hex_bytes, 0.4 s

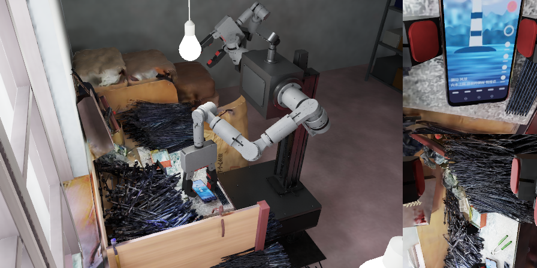R 14 864 2105, -71 64 -29, 61 76 21, 106. L -9 1268 1325, 1 100 -3, 88 0 48, 57. Camera 1288, 0 56 83, 100 0 0

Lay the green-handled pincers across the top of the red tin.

8008008008008008000007F67FD7FA8057FE800000
